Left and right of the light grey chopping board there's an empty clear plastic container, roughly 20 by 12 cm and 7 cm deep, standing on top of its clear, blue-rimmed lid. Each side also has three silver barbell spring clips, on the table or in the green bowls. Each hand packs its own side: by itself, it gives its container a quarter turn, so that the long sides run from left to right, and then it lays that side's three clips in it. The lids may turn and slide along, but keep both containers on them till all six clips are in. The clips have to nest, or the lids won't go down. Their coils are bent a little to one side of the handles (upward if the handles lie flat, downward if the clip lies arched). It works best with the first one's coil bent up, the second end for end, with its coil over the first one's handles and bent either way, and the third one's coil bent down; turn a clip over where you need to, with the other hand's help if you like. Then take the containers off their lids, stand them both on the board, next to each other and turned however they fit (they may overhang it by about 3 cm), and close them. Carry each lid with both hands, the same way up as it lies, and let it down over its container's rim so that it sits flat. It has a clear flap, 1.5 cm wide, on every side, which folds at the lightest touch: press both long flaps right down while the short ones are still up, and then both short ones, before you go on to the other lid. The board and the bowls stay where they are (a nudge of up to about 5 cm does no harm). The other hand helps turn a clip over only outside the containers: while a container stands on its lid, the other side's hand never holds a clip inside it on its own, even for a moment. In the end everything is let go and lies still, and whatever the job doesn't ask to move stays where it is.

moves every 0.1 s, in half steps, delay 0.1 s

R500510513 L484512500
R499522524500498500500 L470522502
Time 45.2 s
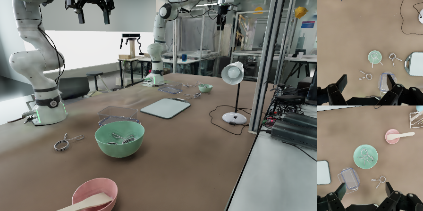C521 R450494414503600501438502422088e356449485 L618493635499600502445501417087e521453695

R499548555500494500493 L432548502500502500493
R498568582499490498493 L397570505499504498493
R493586610497488500488 L361586509497504497488
R485596625497488500495 L337594517497502497494
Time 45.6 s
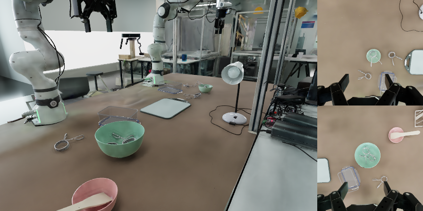C521 R452503422501600502442502419081e354449488 L611502633497600503442501419080e515451699

R478600630496490498490 L326598523496502495490
R476602630496490498495 L326602526496502495495
R475602626495490497490 L329604526495502497490
R476602624495490497494 L332606523495500497494
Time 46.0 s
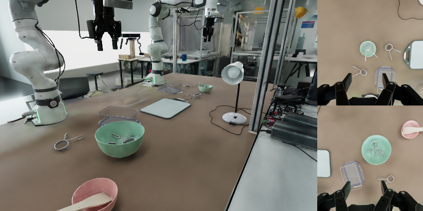C521 R452518440500600502449502414071e346448494 L588516634498600504439502420070e498448708

R478602623496492498489 L336606519493500495490
R480600623497492497494 L339604517493500495495
R482598622497492497489 L341602518493502495490
R485598622499492496495 L342598517493502495494
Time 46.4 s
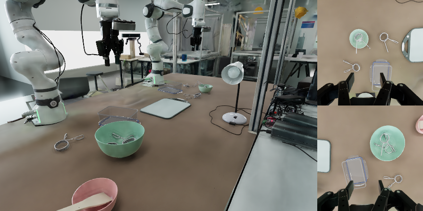C521 R450534458499600500455500411059e340448499 L566533635497600504437502422060e485449718

R486596627499492496490 L345598517492500494489
R486596627501492494494 L348596518491500495495
R487594625502492496490 L349596519491500495490
R488594622502492496494 L352596519492500494495
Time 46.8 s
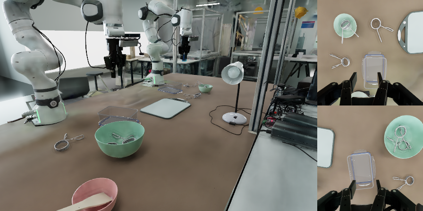C521 R450549474498600499461499408049e338448501 L547546636497600504436501424049e476452725

R489594618502492496490 L355594517492500494490
R492598616502492496495 L358594517492502494494
R496606598503496497493 L377602515492500494492
R499614579502498499500 L397608513492500494500
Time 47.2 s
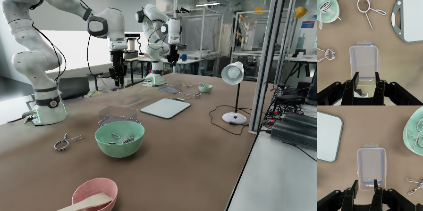C521 R448565493500600499469499405039e340448502 L523564637498600504433501426039e471455733

R500614550 L435610513491498495500
R503612529 L465610511492498496500
R503590513 L485592507494496499500
R505568506 L491576502
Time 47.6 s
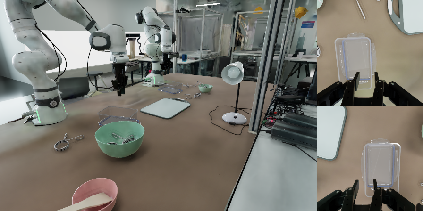C521 R447582499500600499470499405036e348448501 L516579639501600501433501426036e471455734

R505538503 L491548495
R506516501 L488528492
R504500499 L489512491
R506494498 L489504491
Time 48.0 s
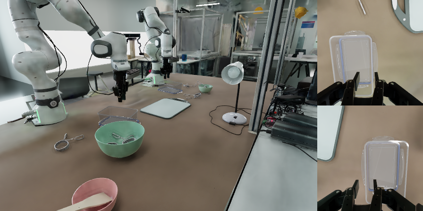C521 R448587499499600501469500405036e354448499 L516585640500600502433501426036e474453730

R503494497 L491500489
R502494496 L491500489
R502494496 L491500492
R501496494 L493500495
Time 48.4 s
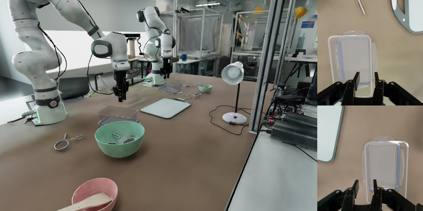C521 R448587499500600500468500405036e354448499 L515585639500600500434500425036e474453729

R499496496 L495500497
R500496497
R499496498
hold
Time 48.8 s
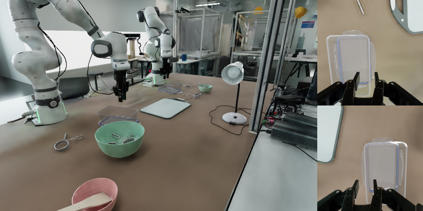C521 R448586499500600500468500405036e354448499 L514585639500600500434500425036e474453729

hold
hold
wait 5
R497516500 L500514500
R498530501 L500530500
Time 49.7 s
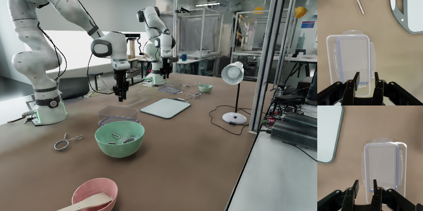C521 R448586499500600499468500405036e353448500 L514585639500600500434500425036e475453729

R500550503 L500550500
R505568503 L497566503
R509576505 L497570505
R511580507 L498568507
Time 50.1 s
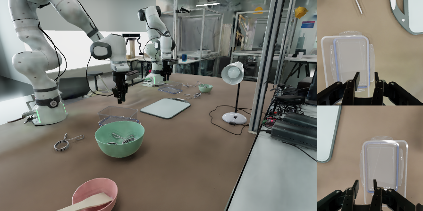C521 R447591498500600498469498405036e357449499 L514592637500600499434499425036e479450722

R512572505 L499558508
R512564505 L502550509
R512546505 L505532509
R512530505 L508518509
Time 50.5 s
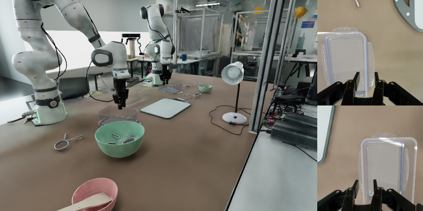C521 R447599499499600499469498405036e363450497 L513599637499600500434499425036e484449713

R514518504 L509508508
R514512501 L511500507
R514512501 L511498507
R514512501 L509498505
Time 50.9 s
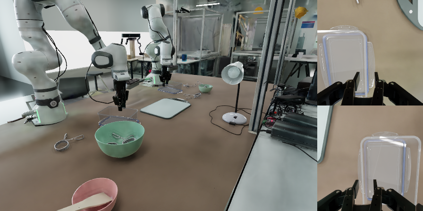C521 R447600499499600499469499405036e365450496 L513601638499600500434499425036e486448710

R513512503 L508498504
R510510502 L505498503
R507508502 L505498503
R506504501 L503498503
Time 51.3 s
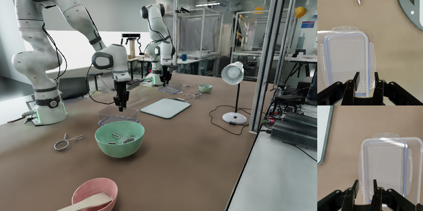C521 R448602499500600499468499405036e367451496 L514601638499600500434500425036e486448710

L503498503
L503498503
L503498503
R497496500 L503496503
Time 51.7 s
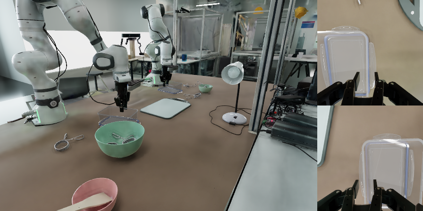C521 R449602499500600500468500405036e368451495 L514601638499600500434500425036e486448710

R497496500 L503496503
R497496500 L503496503
R497496500 L503496503
R497498500 L501496502
R497498500 L501496502
R497498500
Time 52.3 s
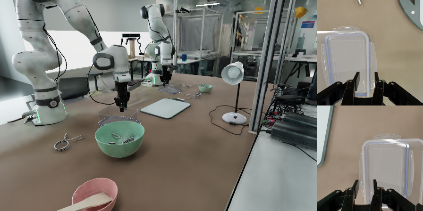C521 R449602499500600500468500405036e368451495 L514601638500600500434500425036e485448711

R497498500
R497498500
R497498500
R497498500
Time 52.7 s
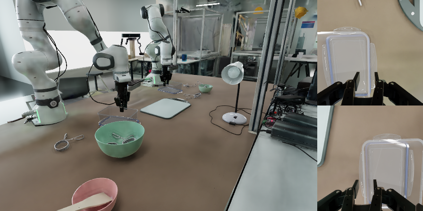C521 R449602499500600500468500405036e368451495 L515601638500600500434500425036e485448711

R497496500500500500464 L497500500500500500463
R497496500500500500464 L497500500500500500463
R497496500500500500465 L497500500500500500464
R497498500500500500483 L497502500500500500481
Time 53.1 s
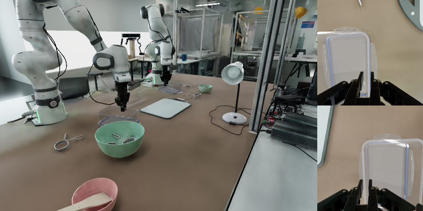C521 R449602499500600500468500405002e368451495 L515601638500600500434500425003e485448711

R491498502500490500500 L496500498500512500500
R485500504501480502500 L494500499500522500500
R478500505501466502500 L493498498500536500500
R474500506501456502498 L493498498501544502497
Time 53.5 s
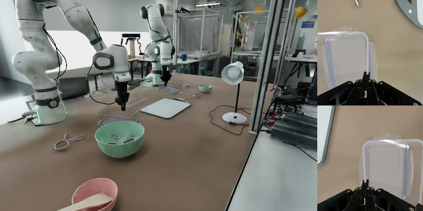C521 R448602499500600499473499404002e367451496 L514601638501600500428501431002e485448711

R474500506501452502498 L494496499501548502497
R474500509503452500498 L496496501501548502497
R476500509503454500498 L498498501501546502497
R478500511503456500498 L498498501500542503497
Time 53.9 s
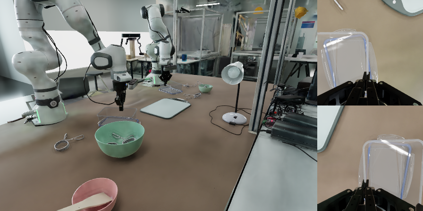C521 R445602499499600499495499400002e365450496 L513600638501600500413501451002e486448712

R478500511504456499498 L500498503500544503497
R478498511504452499498 L501500504501546502497
R479498510504456499498 L501500504500544500497
R482498510504458499498 L501500504500542500498
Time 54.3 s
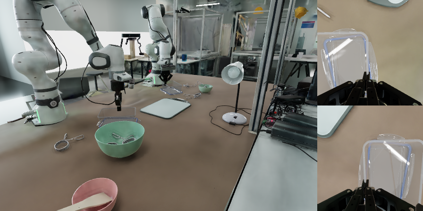C521 R442602499499600498516498401002e363450497 L513600638501600500404501472002e487448713

R481500508506458498498 L504500505498544501498
R480500507506454498498 L506500508498546501498
R481500505506456498498 L509502511500544500498
R483500504505460496498 L510504512500540500498
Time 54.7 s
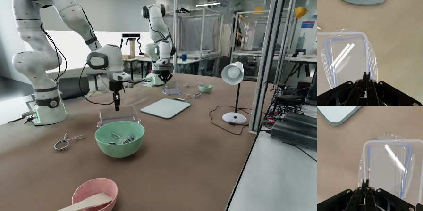C521 R439602499498600498536499407002e361449498 L513599638501600500400500495002e488448714

R483498501505458496498 L512506514501542502498
R483500501506454498498 L513506515501544502498
R484500500506456498498 L514506517501542502498e501500502
R486500499506460498498 L513506515501540502498e501500502
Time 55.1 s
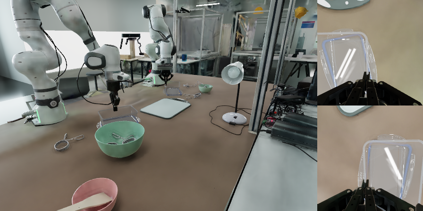C521 R436602498499600498555499416002e359449498 L515599638500600500402501517002e489448714

R486500499504458499498 L514508517501540502498
R485500497504454499498 L520506517500542500498
R489500499503466497498 L520506517500530500498
R489500499505464496498 L524506516500530500498
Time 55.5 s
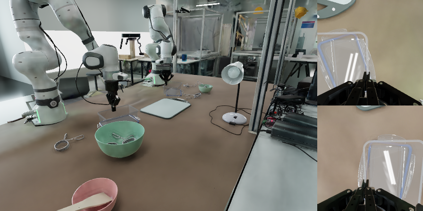C521 R435601497499600498568500427002e357449498 L515599638500600499407500536002e489448714

R487502497506460498498 L525508518502534499498
R490502498504466499498 L524508516502528499498
R490502498504470499498 L524508516502526499498
R492502499504472499498 L523508515501524502498
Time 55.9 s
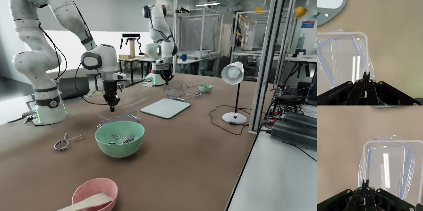C521 R433601495499600498580500439002e356449498 L517599638501600500415501552002e490448714

R493502501504478499498 L520508515501518502498
R494502502503486497498 L516508513501510502498
R497502505503490497498 L512508511
R497502505503492497498 L511508509
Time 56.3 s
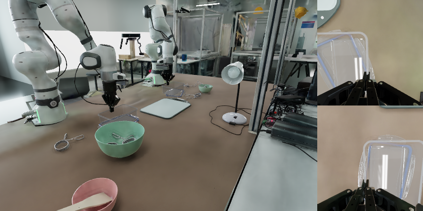C521 R433601495499600498583500445002e355448498 L518599639500600500419500559002e490448715

R498502507504494499498 L509508508
R498502507504494499498 L509508508
R499502506504496499498 L509508508
R499502506 L508506506
